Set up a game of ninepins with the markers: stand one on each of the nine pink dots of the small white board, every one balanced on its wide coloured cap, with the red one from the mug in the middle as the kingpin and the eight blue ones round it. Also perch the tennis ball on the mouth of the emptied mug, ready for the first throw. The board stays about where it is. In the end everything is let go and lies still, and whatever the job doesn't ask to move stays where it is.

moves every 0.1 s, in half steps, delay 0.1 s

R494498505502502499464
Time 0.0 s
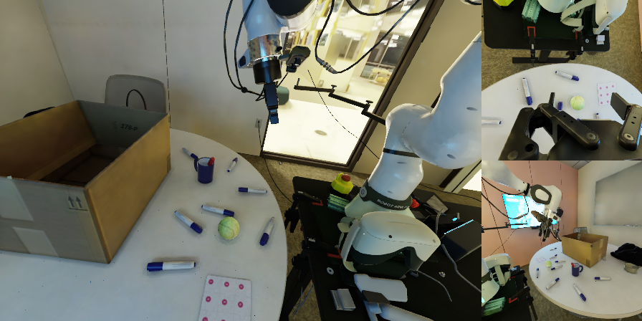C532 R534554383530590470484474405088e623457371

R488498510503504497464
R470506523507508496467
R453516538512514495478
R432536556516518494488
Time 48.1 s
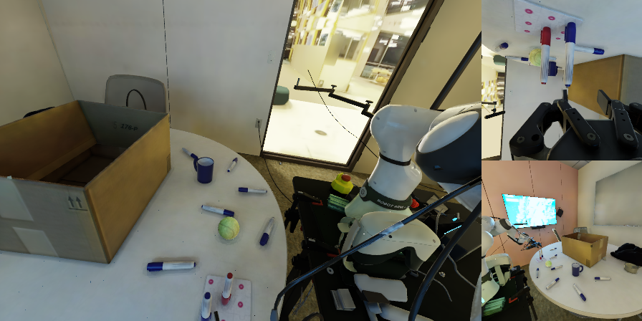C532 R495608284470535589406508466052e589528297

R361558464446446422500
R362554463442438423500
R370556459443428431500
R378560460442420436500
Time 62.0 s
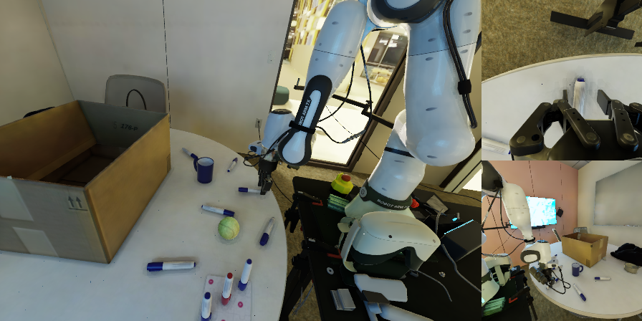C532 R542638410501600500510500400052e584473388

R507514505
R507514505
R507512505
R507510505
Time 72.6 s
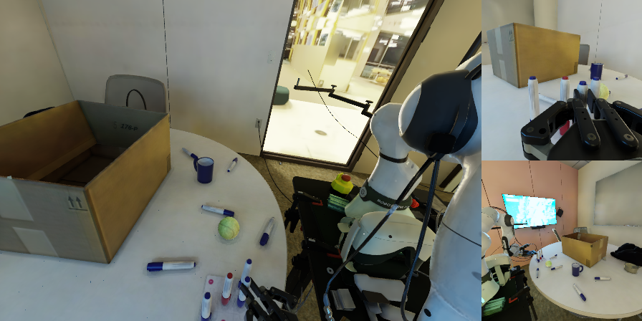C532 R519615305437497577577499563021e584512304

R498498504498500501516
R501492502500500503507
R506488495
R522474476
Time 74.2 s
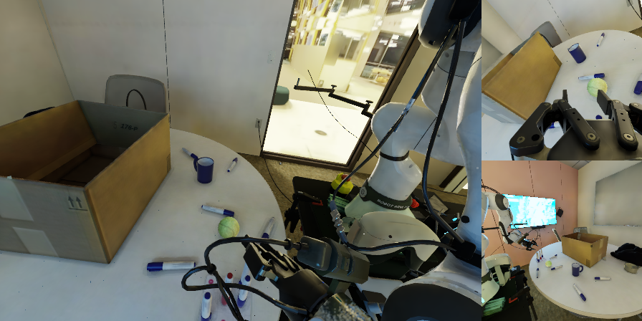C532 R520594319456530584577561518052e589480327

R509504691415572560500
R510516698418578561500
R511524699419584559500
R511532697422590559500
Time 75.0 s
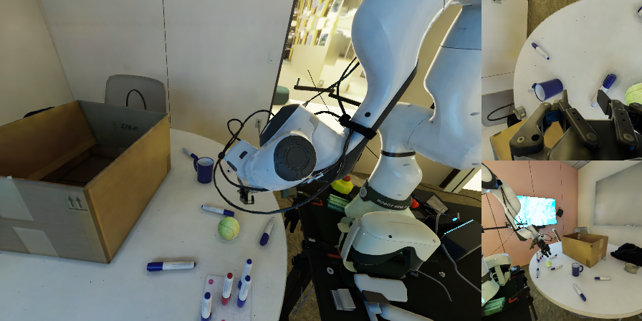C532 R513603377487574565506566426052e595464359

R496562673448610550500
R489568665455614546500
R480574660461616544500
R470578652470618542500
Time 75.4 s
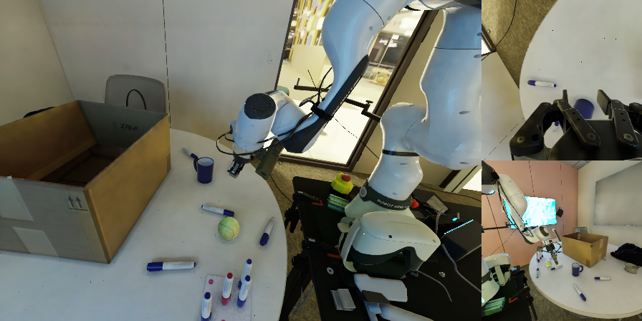C532 R513610405498588547450540423052e591466370

R466580648474620541500
R466580635482622537500
R467578627486624536500
R469572611491622532500
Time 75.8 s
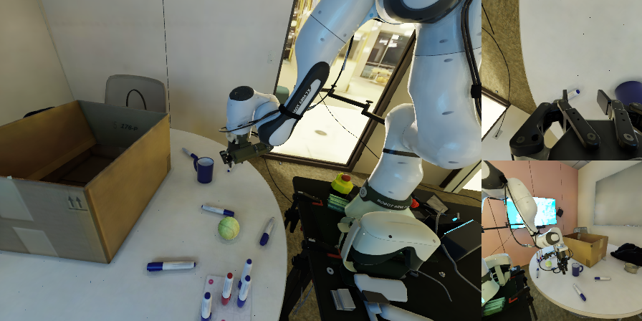C532 R511618425504594535412520456052e582472377

R470566600493618532500
R474566578497596524500
R480568560500574518500
R486564536502546511500
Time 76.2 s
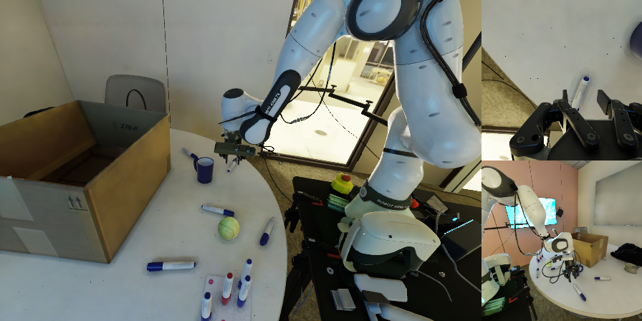C532 R509627441508596526401505510052e573481385

R490558522501528507500
R493546514501516504500
R495534512501512504500
R494522511501510504500
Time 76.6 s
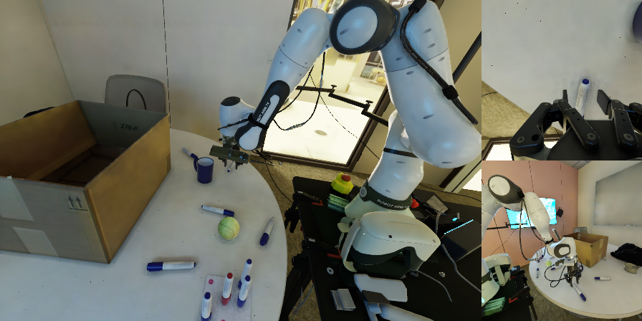C532 R508636444508597524403502526052e567488387

R495514510501510504500
R497510508501508504500
R498510507500508503500
R498510507501508502500
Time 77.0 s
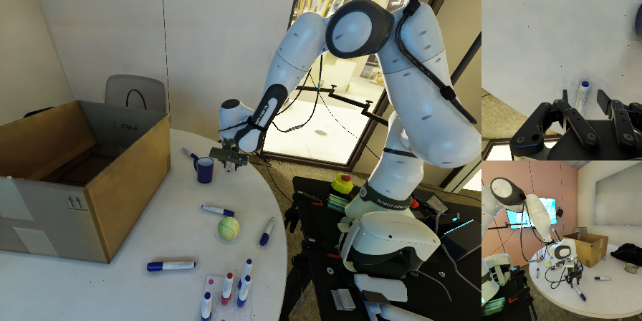C532 R507638445508597525404501527052e566490388

R498512507501508502500
R498510507501508502500
R500508506500508503500
R498506504500508503500
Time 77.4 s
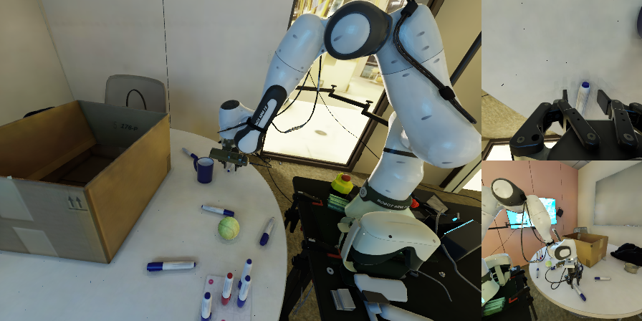C532 R507639445508597525404502527052e566491388

R498504504500508503500
R498504504500508503500
R498504504500508503500
R498504504501506502500
R498504504
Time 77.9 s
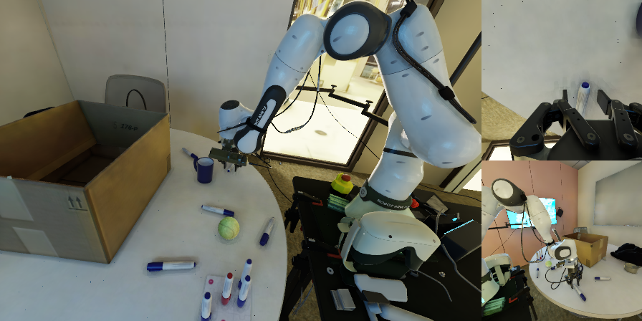C532 R507640445508597524404501528052e566491388

R500502503
hold
hold
hold
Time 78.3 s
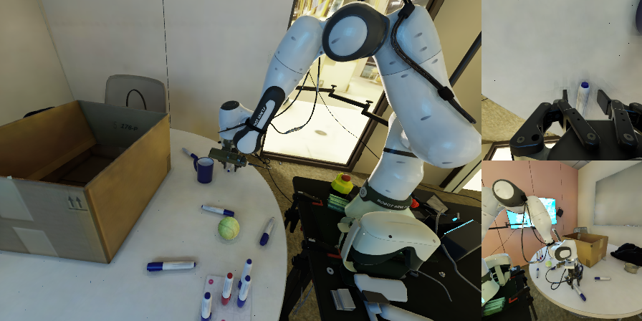C532 R507640446508597524405501530052e565491388

hold
hold
hold
hold
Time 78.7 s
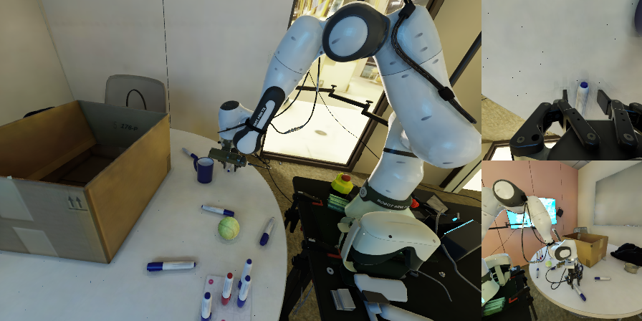C532 R507640446508597525405500530052e565491388

hold
hold
R503500500500500500460
R503500500500500500460
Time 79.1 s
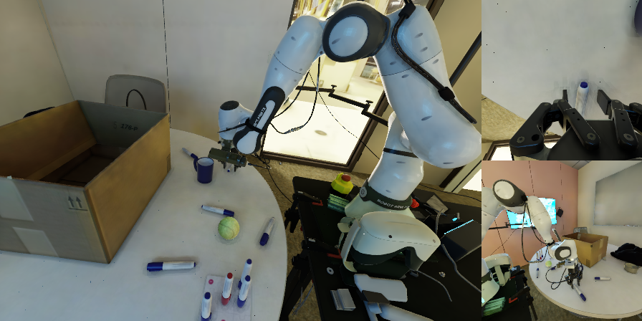C532 R507640446508596525405500530051e565491387

R502500499500500500460
R502500499500500500461
R502500499500500500472
R502500499500500500482
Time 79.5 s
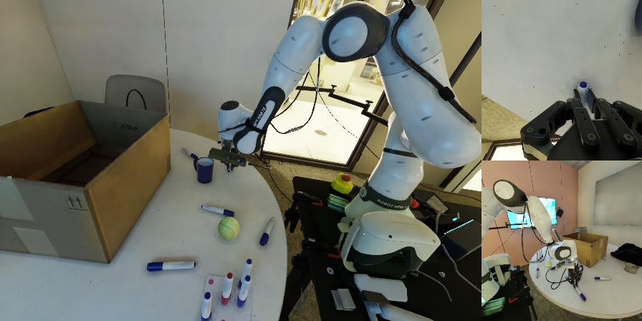C532 R507640446508596525405500530017e565491387

R502500499500500500483
R502500499500500500483
R502500499500500500483
hold
R502490499
R502480499
R501456489
R500432476
R501404433496500498490
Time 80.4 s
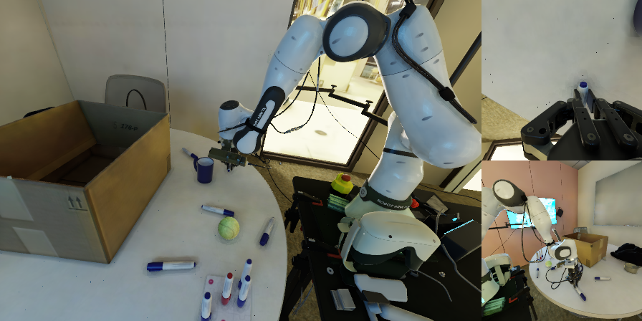C532 R507640446508596525404500530017e565491387

R505384393492498494490
R509378357476488484490
R512380336462480475490
R514386327448472468490
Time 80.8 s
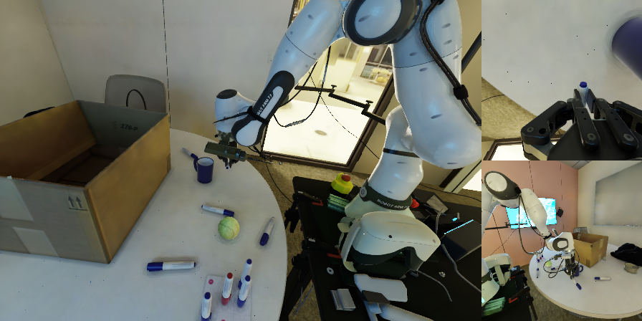C532 R504627432510597521404504528017e571482381

R512392331440464467490
R507398330436462468490
R501404333433460471490
R496410330431462475490
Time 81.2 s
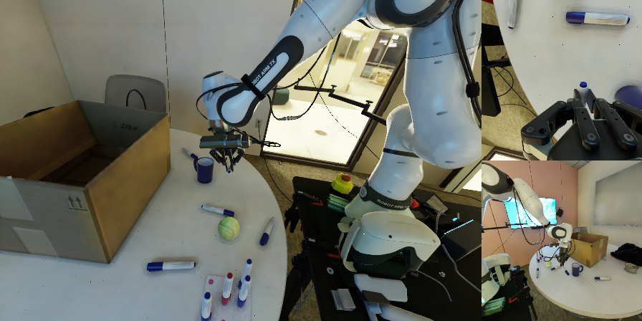C532 R506614407523597500404523513017e578475378

R491412328429462476490
R490416326428464480490
R489420328426464482490
R487426326423466484490
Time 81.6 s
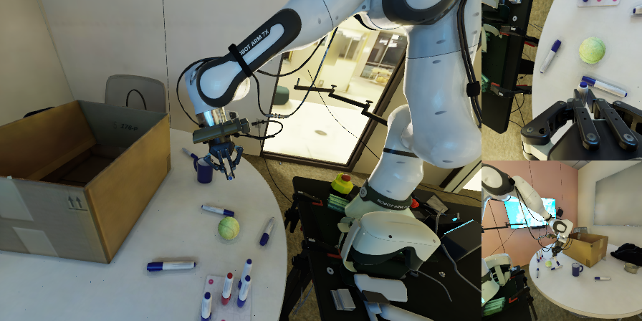C532 R507602379538589474407536487017e578475377

R486430327419468486490
R486432327410470488490
R484432329404470490490
R485440344398474493490
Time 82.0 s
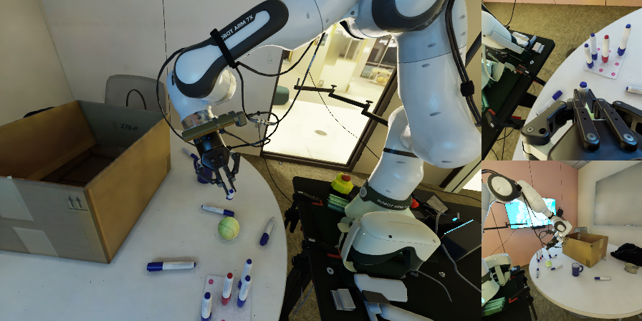C532 R507592347552567447415531457017e571481377

R485446360397476494490
R486492395411484498490
R490534424425490499490
R490580458450494501490
